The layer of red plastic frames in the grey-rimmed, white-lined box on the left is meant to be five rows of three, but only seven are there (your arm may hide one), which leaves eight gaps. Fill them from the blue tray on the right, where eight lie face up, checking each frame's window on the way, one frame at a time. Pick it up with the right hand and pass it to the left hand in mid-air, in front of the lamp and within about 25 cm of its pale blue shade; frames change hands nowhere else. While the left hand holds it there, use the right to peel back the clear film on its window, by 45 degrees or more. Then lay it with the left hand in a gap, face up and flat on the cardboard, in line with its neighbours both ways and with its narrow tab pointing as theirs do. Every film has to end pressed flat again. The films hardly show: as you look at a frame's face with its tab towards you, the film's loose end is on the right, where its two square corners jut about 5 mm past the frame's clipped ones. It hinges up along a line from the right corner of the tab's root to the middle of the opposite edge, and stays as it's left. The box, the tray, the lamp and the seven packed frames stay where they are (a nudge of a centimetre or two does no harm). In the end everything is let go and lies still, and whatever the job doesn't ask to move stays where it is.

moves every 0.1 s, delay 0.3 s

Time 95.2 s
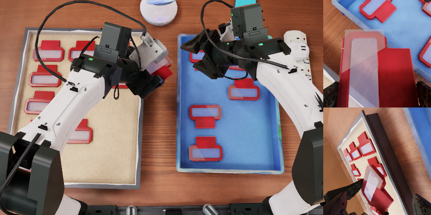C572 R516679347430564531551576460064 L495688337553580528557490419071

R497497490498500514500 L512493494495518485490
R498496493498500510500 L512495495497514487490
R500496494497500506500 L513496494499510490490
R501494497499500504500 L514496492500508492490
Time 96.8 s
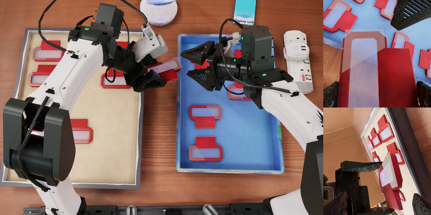C572 R513678341417544534531587462064 L499686335572570500528471409071

hold
hold
hold
R501500501500501500506 L502501498
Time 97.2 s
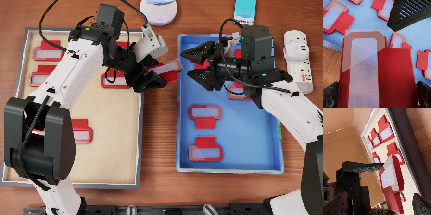C572 R513678341417544534531587462064 L500686334573569498527469409071

R501500501500501500506 L505501497500501500490
R502501501 L506501496
R502501501 L506501495500502500490
R502501501 L506501495
R502501501 L506501495500502500490
L505501496
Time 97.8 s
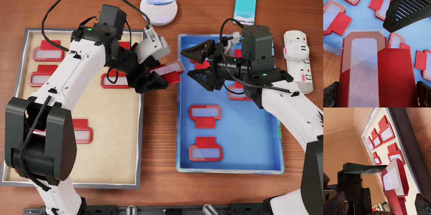C572 R514677341417544534530587462069 L501686333573569497526469408071

L502501498
hold
hold
hold
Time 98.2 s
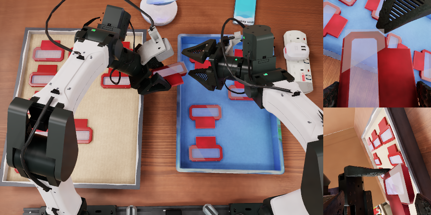C572 R514677342417544535530587462069 L503686332573569496524469408071

R500501500500500500467
R500501499500500500467
R499500500501500500483
R498499500 L500502499
hold
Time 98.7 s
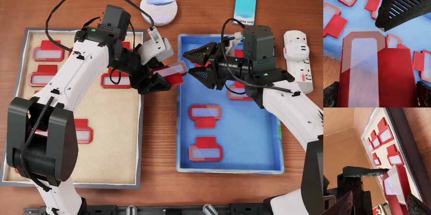C572 R514678342418545535530587461045 L503685332573568496524469408071

hold
hold
R498499497500500500489
R498499495499500500489
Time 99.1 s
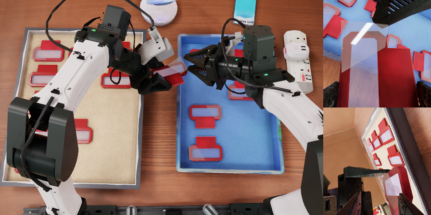C572 R514678342418544535530587462036 L503685332573568496524469408071

R502496493499500500484
R505492491499500500489
R505493491499500500487
R504495493500500500492
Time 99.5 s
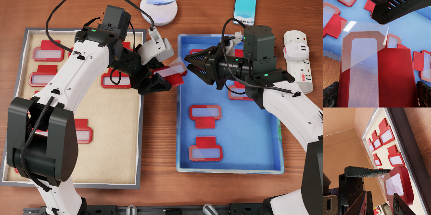C572 R515677342418544536530588462023 L503686332573568496524469408071

R499499491498504496500
R494501487495509493500
R489500485494515488500
R486501484493519486500
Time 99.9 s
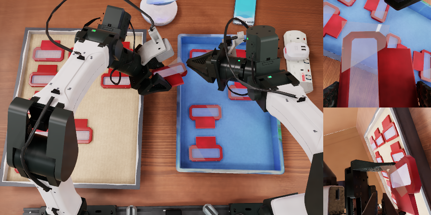C572 R515674340418544536530588462005 L503686332573568496524469408071

R494505493494517488500
R503508503494519488500
R508511508494520487500
R501508512497516490500
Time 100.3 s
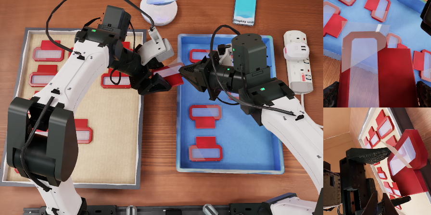C572 R510671333425553540535583457005 L503686332573569496524469408071

R495500518501511494500
R493500520501508497500
R492504519500506497500
R493508515499504498500
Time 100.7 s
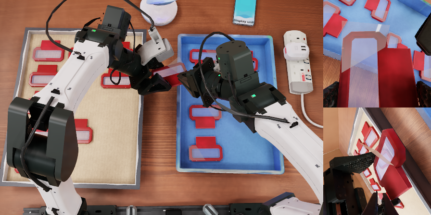C572 R510675332437563546537576446005 L503686332573569496524469408071

R492506514500503498500
R492505513
R491505513
R492505512
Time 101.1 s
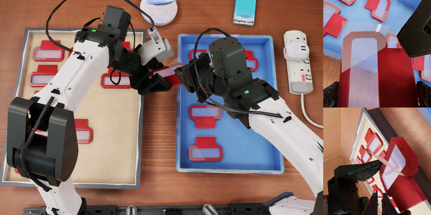C572 R508676335440564548536576445005 L503686332573569496524469408071

R493504510
R495503508
R496502508
R497502508
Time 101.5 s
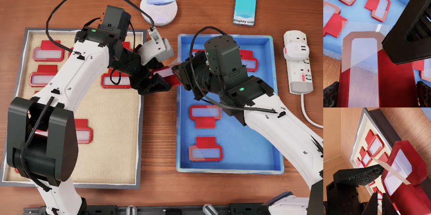C572 R506677337440564549536576445005 L503686332573569496524469408071

R497502508
R497502508
R497502505
R498501503
R499500502
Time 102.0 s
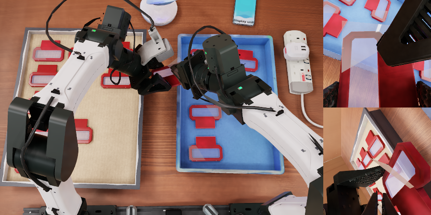C572 R506677338441564549536575445005 L503686332573569496524469408071

hold
hold
hold
hold
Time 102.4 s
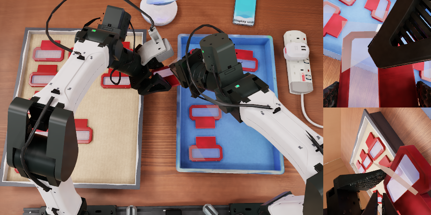C572 R505677339442564550536575445005 L503686332573569496524469408071

R504500503500501500532
R509500506500502500532
R517500511500505500515
R523500514500507500500
R522500513500506500500
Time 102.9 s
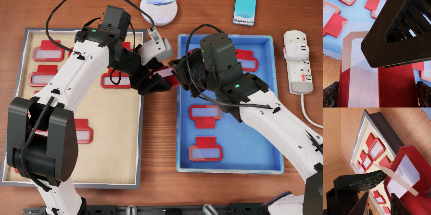C572 R505677339442564550536575445028 L503686332573569496524469408071

R517500510500505500500
R513500507500503500500
R509500505
R513500507500504500540
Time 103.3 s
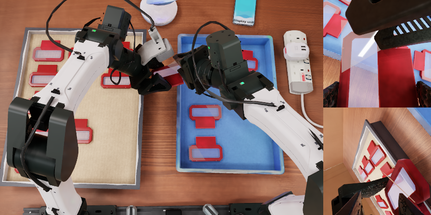C572 R509677342444564552534575443036 L503686332572569496524469408071

R517500509500505500540
R523504510499506499518
R525505509498507499500 L500498500
R522506507499503496500 L500498500
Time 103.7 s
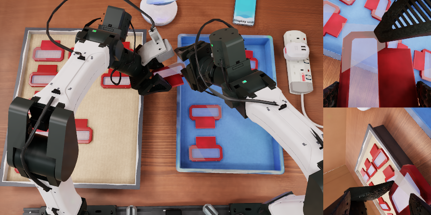C572 R511676343445563554532576444066 L503686332572569496524469408071

R520506505500500493500 L500498500
R514505501503494487500 L499498501500495501490
R510503499506489482500 L499498501500491501490
R508503497508486479484 L496497501499483503490
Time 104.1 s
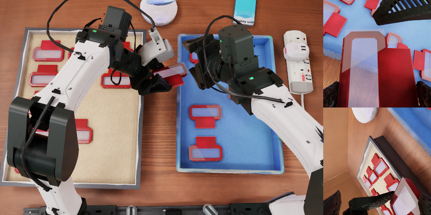C572 R516677346448565556530575441075 L503686332572569496524469408071

R506504496509483478484 L495491501500477504490
R505506493508482478492 L493486501500473505490
R502507490508480477500 L491487501498471505490
R502507488508480478500 L487492503497470505490
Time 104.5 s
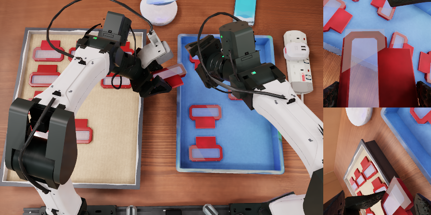C572 R519678345454571554547571447064 L502690333572570502532470410071

R502507487508479478500 L485495504496469506490
R503508485507479478500 L482495505497468506490
R503507484506478479500 L481493507499467506490
R503507482506478479500 L478492508500467505490
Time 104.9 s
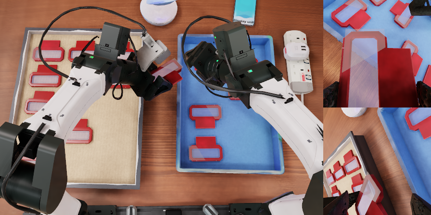C572 R519679342459577550569561462060 L501688333566572520554472421071

R503506481506478480500 L475492509500467505490
R502507479506477481500 L472493510500467505490
R504507476505477481500 L471492511501467506490
R505508472505477481500 L470491511502467506490
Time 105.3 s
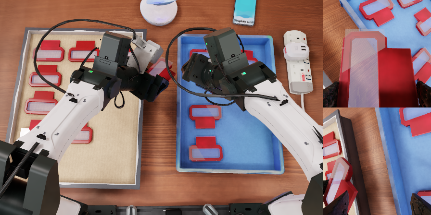C572 R518683336466583544587546480060 L496688334554577535576473440071

R506509469504477482500 L468490511503467506490
R507511467503476482500 L465490511503467505490
R508513466502476482500 L463490511504467506490
R508514465501476482500 L461490510504467506490
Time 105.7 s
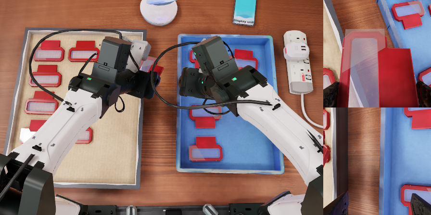C572 R517685330471587539595530503060 L489689336538581545591477464071

R509514465501476483500 L459490509503466506490
R509513466500476484500 L458490508503466506490
R509513466500475484500 L458488510504466506490
R509513467499475484500 L459486512506466506490
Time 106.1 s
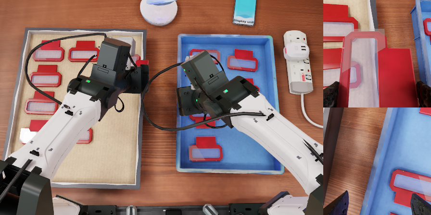C572 R516689320478592534595513527060 L480690339520582553598482491071

R509513467499475485500 L458484515506466506490
R510513469498475485500 L458485517507466506490
R510512470497475486500 L459487518507465507490
R510511472497475486500 L461491515506466507490
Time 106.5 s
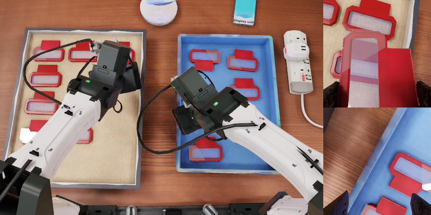C572 R515693311484595527587500550060 L470691339500585553598489519071

R510513473496474486500 L462492515506466507490
R510514474495474486500 L463493514507466507490
R511515476493474486500 L465494514507466508490
R511516477492474486500 L468495513507466508490
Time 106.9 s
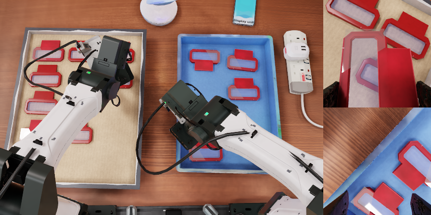C572 R515695303490597522571491570060 L460692341480584550589495545071

R509514480492474487500 L469496513508466508490
R507510483492473488500 L471496513509466509490
R505507486492473489500 L473496512510466509490
R503504489492473491500 L476496512510466509490
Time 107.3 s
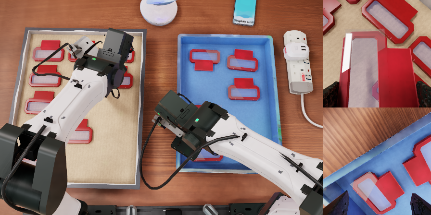C572 R516699296498599515550488586060 L452695343461584538573502569071

R502504490492473492500 L478495512511467509490
R503505491491474492500 L480494512511467510490
R503507492491474493500 L482493512511468510490
R503511494493481495500 L484494513512471510490
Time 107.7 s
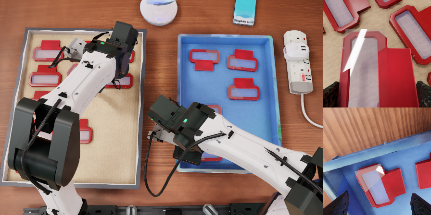C572 R516701292506600507525492596060 L446699343446581523549508587071

R504513495494487497500 L487495513513475509490
R504513494496493498500 L489495512512480508490
R505510494496496498500 L490497511511486507490
R507509493496497498500 L491498510509492506490
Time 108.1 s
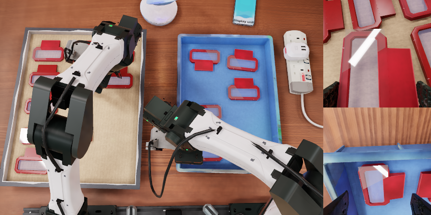C572 R516704290511599502504497600060 L443701343437577505522511597071

R508508492496498498500 L491499509507495506490
R508508492496498498500 L491500509506497506490
R509508491496499498500 L491500509505497506490
R509508491496499497500 L490499508505498506490
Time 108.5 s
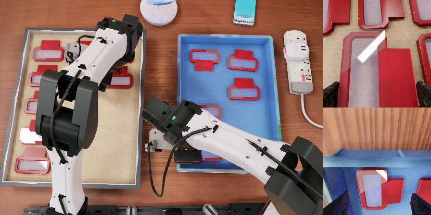C572 R515705291510599502500498600060 L442702343435576500509507599071

R510508491496499497500 L491498508505498506490
R510508491496499497500 L491496507504499506490
R508506492497499498500 L491496506504499506490
R505503495 L491496506504499506490
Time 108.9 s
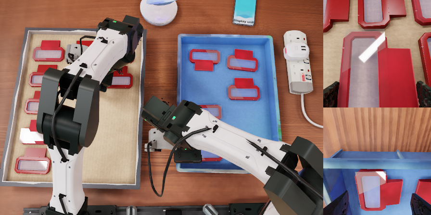C572 R515705291511599502499498600060 L442704344435576500507506600071

R502501498 L490495506503499506490
L490495505503499506490
L492496505503499506490
L495497505503500504490
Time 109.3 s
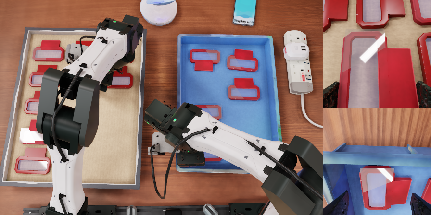C572 R517707289513599500498500600060 L442704344435576501507505600071

L498497504502500502490
L499497502
hold
hold
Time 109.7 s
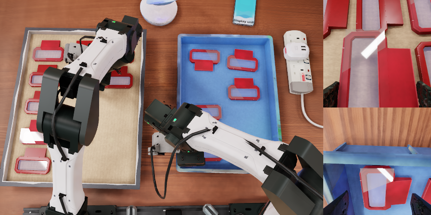C572 R517707289513599500498500600060 L440703345431572502506504600071

hold
hold
hold
hold
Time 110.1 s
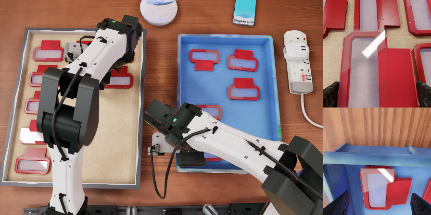C572 R517707289513599500498500600060 L440703346431572502506503600071

hold
R500505500 L501503499
R500510499 L502506499
R500515499 L502510499
R500517499 L502513499499499500490
R501518499 L502514498
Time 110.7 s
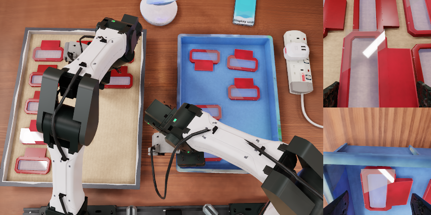C572 R517708289512599500498500600060 L440703346431572503506502600071

R501516499 L502513498
R501514499 L503510499
R500510499 L503508498
R501510499 L502509498
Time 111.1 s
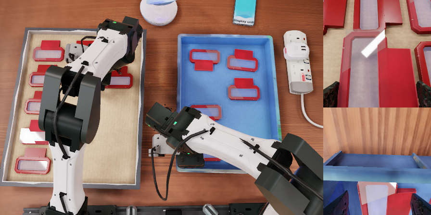C572 R517713289512599501498500600060 L440705346430572501505504600071

R500511500 L502511497
R500512499 L502512497
R501510499 L502511496
R501507499 L502509495
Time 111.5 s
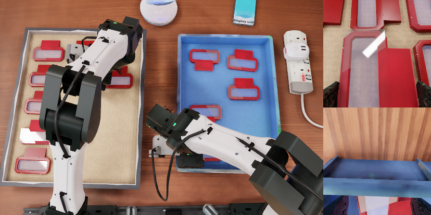C572 R517715289512599501498499600060 L440706346430572502505503600071

R500505499 L502508494
R500504500 L502508495
R500504500 L502508495
R500504500 L502508495
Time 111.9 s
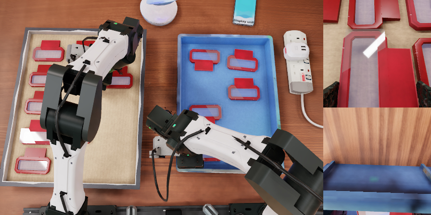C572 R517717289512599501498500600060 L440707347431572502505502600071

R500503500 L501507494
L501505495
L501503498
L501501499
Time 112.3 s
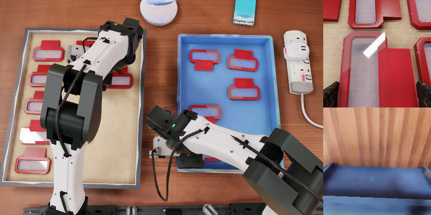C572 R517717289512599500498500600060 L440708346430572502505502600071

hold
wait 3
R500501500500500500471 L501500500499500500514
R500501500500500500471 L501500500499500500506
R501501498499500499486
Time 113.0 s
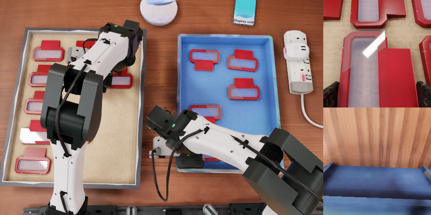C572 R517717289512599500498500600060 L440709345430572501505503600071

R501501498499500499487
R501501498499500499487
R501501498
R501501498 L501499502
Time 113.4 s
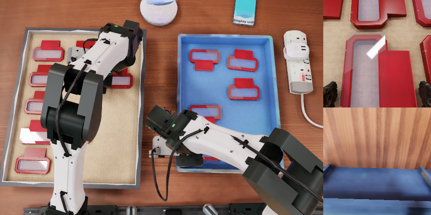C572 R517717289512599501498499600045 L440709345430572501505503600076

R495492502501500503490 L502489506504500498500
R489483507504500506490 L503478510508500497500
R488473508505500507490 L503471510508500498500
R487462509505501508490 L503465510508500498500
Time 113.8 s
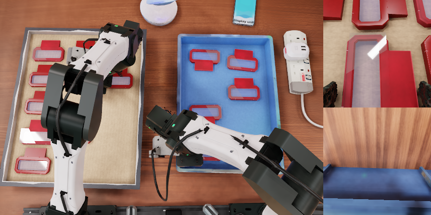C572 R517717289512599501498499600045 L440709345430572500505504600076

R486446511506507509490 L502459509508500498500
R486436513507513511490 L502454509509500498500
R486443515508520512490 L502456508508505499500
R488454517507524513490 L502462507508509499500
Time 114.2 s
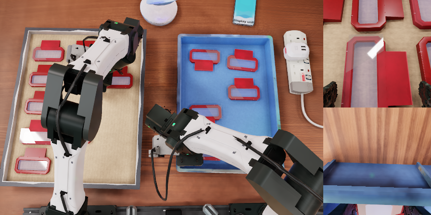C572 R517714289512599501498500600045 L440707346431572500505504600076

R492467518506528512490 L502469504505516501500
R494474519505529511490 L500475499501522505500
R492475522505529511490 L499478494498527508515
R492475524504530511490 L499478493497529509515
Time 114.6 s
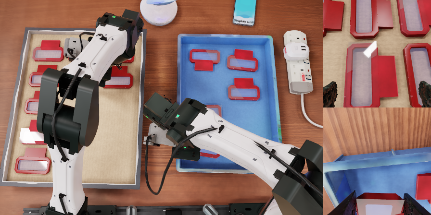C572 R513702292505600503515496599045 L442699348432573506508500600076

R491476528504530511490 L499475491496529510508
R492478529503530511490 L499474490496529511500
R491480532501529510490 L501475488496529512500
R491482535501529510490 L502476486496529512500
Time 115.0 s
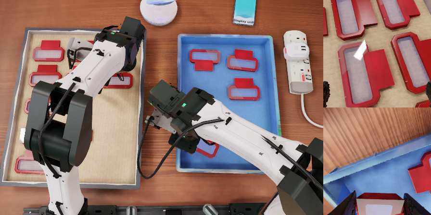C572 R513699298500600504543496590045 L444698348435572524532498595091

R490481537500529510490 L503476484496529512500
R491480538500529510490 L504476483496529512500
R490479539500529510490 L506477482496529512500
R492479538499529509490 L508478482495529511500
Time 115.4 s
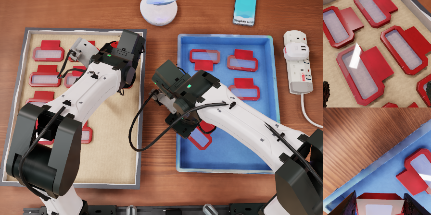C572 R511696309493600505569501572045 L447694345441568543561503579091

R492479538498528509490 L510480481495529510500
R493479538498528509490 L512482482496529509500
R493479537497528509490 L518483481496530509500
R493479536497529509490 L524484481496530508500
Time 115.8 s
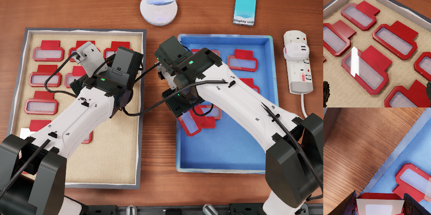C572 R509694320488599506585508552045 L450690340448565555578510562091

R493480534497529509490 L531484482497530508500
R494480532497529509490 L536485484498529507500
R496481528496527509490 L539487486499527507500
R497481525496526508490 L540488487499525506500
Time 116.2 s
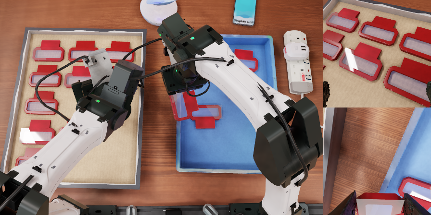C572 R507692331483598505595515527045 L457686335461565566592518536091

R498483519497521507490 L531490490499520505500
R498483517497521507490 L531488491500519504500
R498483516497521507490 L535486493501519504500
R500483515497519506490 L533484495501518502500
